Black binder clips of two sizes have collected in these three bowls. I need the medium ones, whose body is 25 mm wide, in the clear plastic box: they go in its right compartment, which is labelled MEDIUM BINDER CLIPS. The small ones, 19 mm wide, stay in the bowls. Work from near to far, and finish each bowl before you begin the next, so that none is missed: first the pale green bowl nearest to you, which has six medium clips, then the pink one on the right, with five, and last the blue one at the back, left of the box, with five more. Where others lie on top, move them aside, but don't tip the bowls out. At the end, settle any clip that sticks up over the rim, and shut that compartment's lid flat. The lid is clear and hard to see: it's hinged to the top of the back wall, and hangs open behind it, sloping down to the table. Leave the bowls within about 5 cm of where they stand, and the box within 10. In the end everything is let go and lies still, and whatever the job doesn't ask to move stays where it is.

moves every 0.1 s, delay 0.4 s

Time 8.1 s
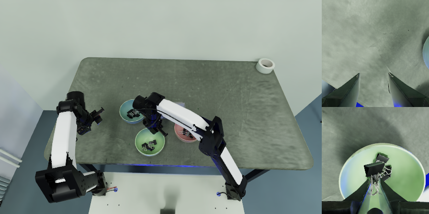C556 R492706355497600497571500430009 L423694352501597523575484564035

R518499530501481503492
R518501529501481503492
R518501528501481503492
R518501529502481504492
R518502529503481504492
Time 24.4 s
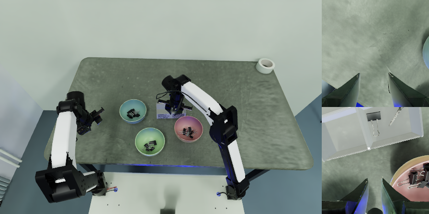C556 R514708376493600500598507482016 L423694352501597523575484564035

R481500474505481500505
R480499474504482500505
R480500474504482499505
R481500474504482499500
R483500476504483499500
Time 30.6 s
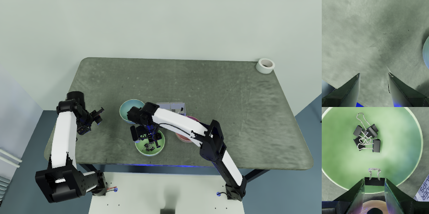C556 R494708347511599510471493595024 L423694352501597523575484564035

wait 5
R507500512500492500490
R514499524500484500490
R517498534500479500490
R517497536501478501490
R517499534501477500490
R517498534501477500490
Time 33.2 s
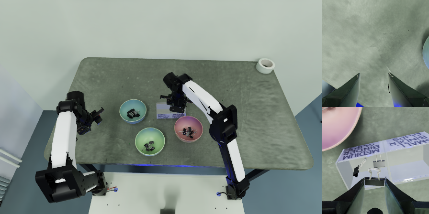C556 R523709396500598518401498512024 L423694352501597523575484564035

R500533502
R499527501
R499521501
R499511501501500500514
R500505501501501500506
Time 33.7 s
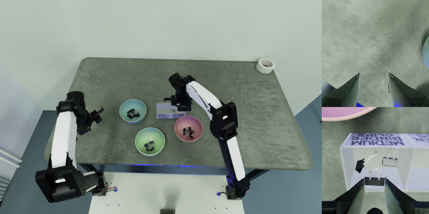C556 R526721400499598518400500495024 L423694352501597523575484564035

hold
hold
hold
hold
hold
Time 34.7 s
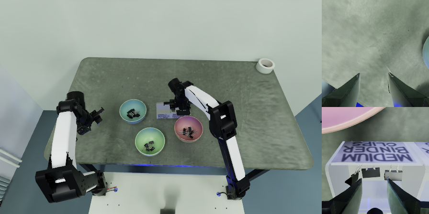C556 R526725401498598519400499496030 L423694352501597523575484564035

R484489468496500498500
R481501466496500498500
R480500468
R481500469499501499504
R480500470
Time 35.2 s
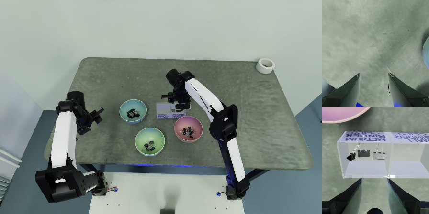C556 R520708394498598517400499494030 L423694352501597523575484564035

R479500470499501500500
R479500470
R480500470499501500500
R480500471
R479500470498501500500
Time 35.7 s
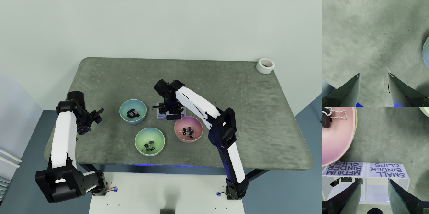C556 R509708378499599514400500493033 L423694352501597523575484564035

R480500470
R482501471498501499505
R485502475498501499505
R488502480
R494501489
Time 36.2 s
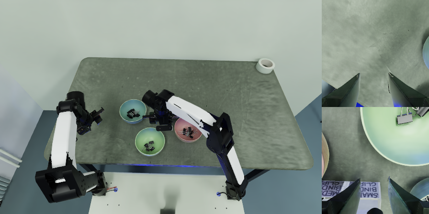C556 R498708364498599513400499493033 L423694352501597523575484564035

R495501491
R496501491
R495501490
R496501491499500499500
R497502493
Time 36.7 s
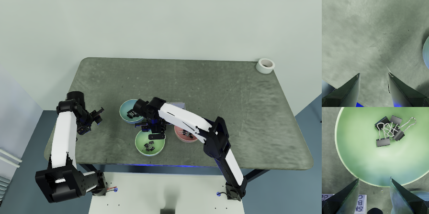C556 R492708356499599512400499494037 L423694352501597523575484564035

R497502493
R496501493
R496501493
R499501496
hold
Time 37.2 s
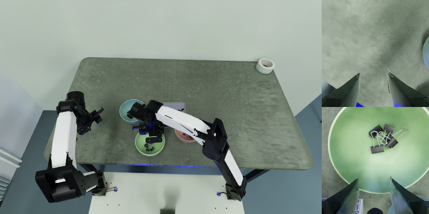C556 R490708352499599512400500493037 L423694352501597523575484564035

hold
hold
hold
hold
hold
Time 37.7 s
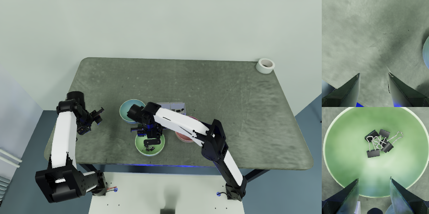C556 R488708350499599511400500493037 L423694352501597523575484564035

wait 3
R500513498503500500500
R500526496507499501500
R498533497509499502500
R494531501509500504500
R493529506506500504500
R494528508503500503500
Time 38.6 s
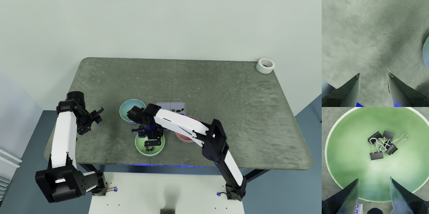C556 R491714349502599514400503493037 L423694352501597523575484564035

R495521507
R497514505
R496504503
R498502501
R499502501500499500463
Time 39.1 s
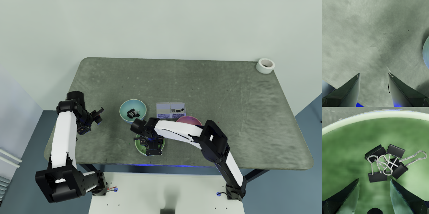C556 R490729350500598520400502494037 L423694352501597523575484564035

R499502501500499500463
R499501500500499500476
R500501500500499500476
R500501500500499500476
R499492499
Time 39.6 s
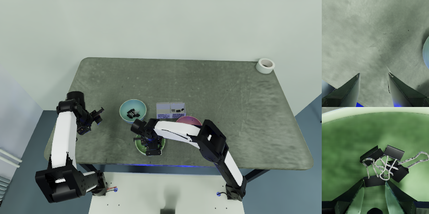C556 R489730351499598521400501494025 L423694352501597523575484564035

R499483497
R496469498498500500490
R494459498496500500490
R491455500493500500490
R492456501491500498490
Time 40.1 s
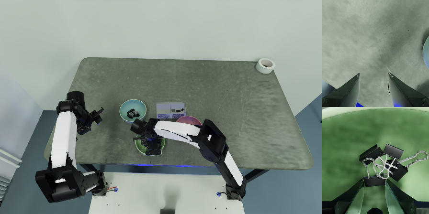C556 R489728351499598521400500493025 L423694352501597523575484564035

R498475499493500497490
R505492495496500497490
R504501495497500498490
R501499497
R500498497
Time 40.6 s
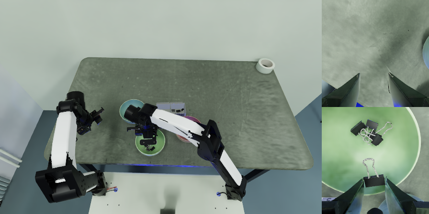C556 R483708353497599515400498493025 L423694352501597523575484564035

R501498498
R500498498
hold
hold
hold
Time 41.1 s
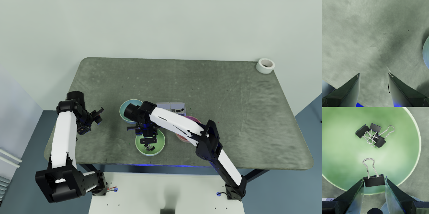C556 R484709352499599513400500493025 L423694352501597523575484564035

hold
R508499508500508500490
R516499516500516500490
R522499522500521500490
R524499523500522501490
R523500522500522501490
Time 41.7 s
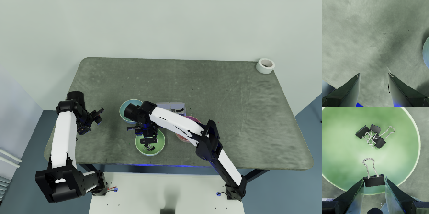C556 R485709352499599512400500495025 L423694352501597523575484564035

R521499523501522501490
R522500524501522501490
R523500523501522500490
R523499523501522500490
R522500523501522500490
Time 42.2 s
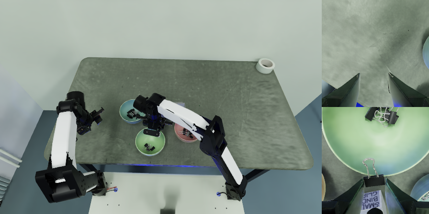C556 R496708363502599512404499529025 L423694352501597523575484564035

R522501523501523500490
R523502522501523500490
R523502521501522500490
R522502521501522500490
R521502521501522500490
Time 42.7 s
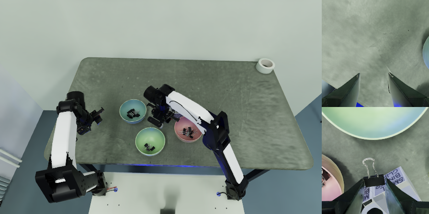C556 R507707373505599511420497560025 L423694352501597523575484564035

R521503521501522499490
R521503521502522499490
R522503521502523499490
R522503521502523500490
R523503522502522500490
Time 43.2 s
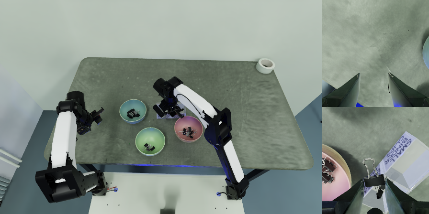C556 R517707382507599510446496584025 L423694352501597523575484564035

R522504521503522500490
R520506520503522499490
R515514516502517499490
R512521511501512499490
R505528506501507499490
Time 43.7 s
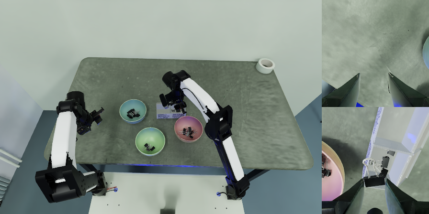C556 R527708392510599510478493597025 L423694352501597523575484564035

R499532504502503500490
R498526504
R497518506
R498508506503501500514
R499503504502501500506
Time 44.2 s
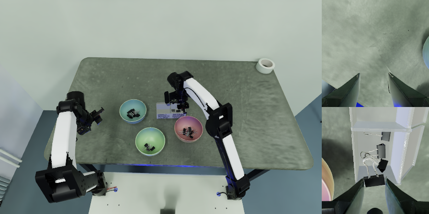C556 R532719394514599506495494600025 L423694352501597523575484564035

R499501503
R500501503
R500501503
R500502503
R500502502
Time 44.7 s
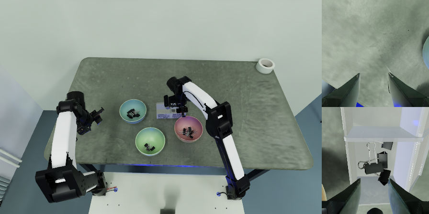C556 R531723395513599508495493600031 L423694352501597523575484564035

R500485501500501500500
R500468500500503501500
R496461491500508503500
R492465481499512505500
R484479472497513504500
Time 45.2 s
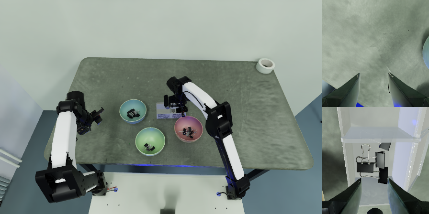C556 R531721396513599509496491600031 L423694352501597523575484564035

R480489469496512504500
R479498467496511503500
R480499468497511503500
R479498470498511503500
R478499471499510504500
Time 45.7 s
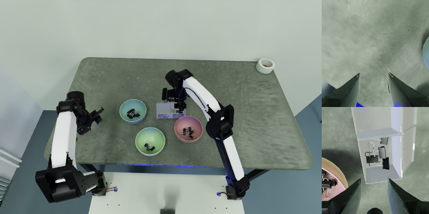C556 R526708389509599507511492599031 L423694352501597523575484564035

R478499470499510504500
R477499471499511504500
R478499471499511504504
R479499471499511503500
R478498471499511503500
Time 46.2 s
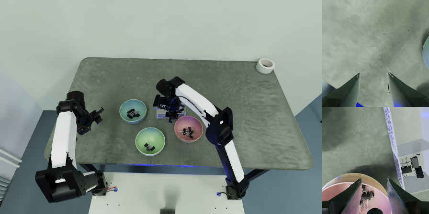C556 R516708373507600502526497596031 L423694352501597523575484564035

R478499471499511503500
R478499471499511504500
R479499471498511504500
R480498473498510503500
R483498477499509502500
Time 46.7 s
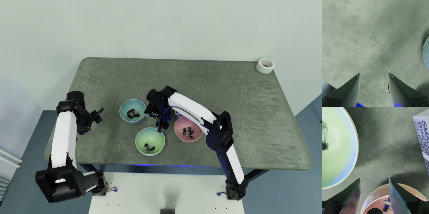C556 R505709359504600499541500591034 L423694352501597523575484564035

R487499482499507502500
R492499491500505502500
R494498493500504502500
R493498492500503501500
R492498491500503501500
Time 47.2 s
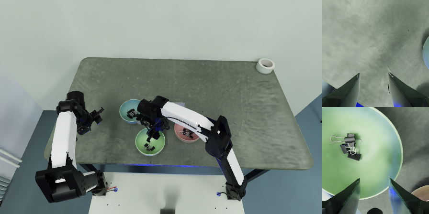C556 R496709347500600496553503585034 L423694352501597524575484564035

R494498492
R496499494500503501500
R495500494
R494499494500502501500
R495498495500502501500
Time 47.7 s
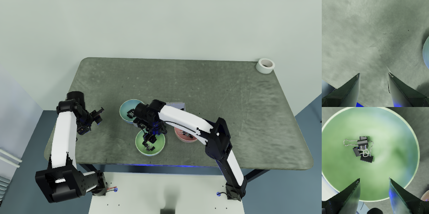C556 R493709343499600496557504582034 L423694352501597524575484564035

R497498498
hold
hold
hold
hold
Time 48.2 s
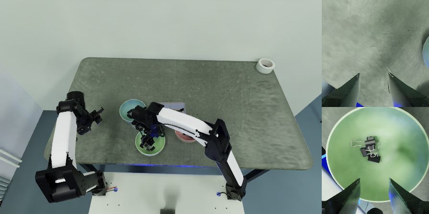C556 R492709341498600495559505580034 L423694352501597524575484564035

R500513500498501502500
R499525499497501503500
R498533500497501503505
R496533501498501504505
R496532500
R495530500
R495522501
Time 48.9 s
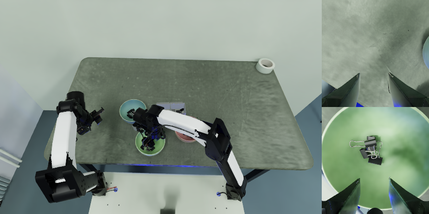C556 R492717340496600492561509579036 L423694352501597524575484564035

R496515500
R498505500
hold
R500500501500500500461
R500500501500500499461
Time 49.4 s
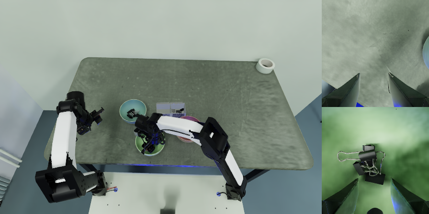C556 R491729339494599491561511579039 L423694352501597524575484564035

R501500501500500499475
R502501501500500499475
R502501500500500500475
R502491501
R502482501
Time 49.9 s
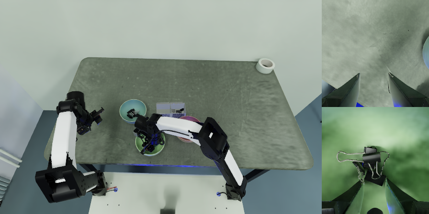C556 R490729339494599490561512579026 L423694352501597524575484564035

R499469499501500499490
R497461496502500499490
R496456490503500498490
R496454488503500497490
R499471492502500497490
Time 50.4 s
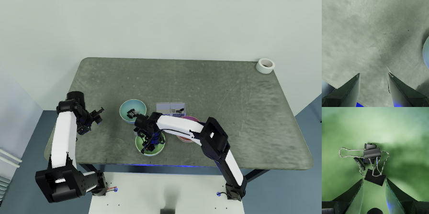C556 R490724339494599490561511579026 L423694352501597524575484564035

R503490497
R504501500
hold
hold
hold
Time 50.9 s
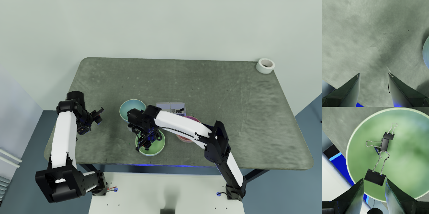C556 R488708336496600493560507579026 L423694352501597524575484564035

hold
hold
R507500513500505500490
R514499525500511500490
R518498532500514500490
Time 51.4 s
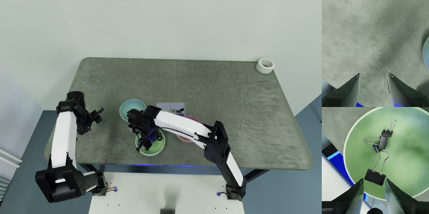C556 R488708336497600494561507579026 L423694352501597524575484564035

R518497531500514501490
R517496529500513501490
R517496530500513501490
R517497530500513501490
R517499529499513500490
R517500529499513500490
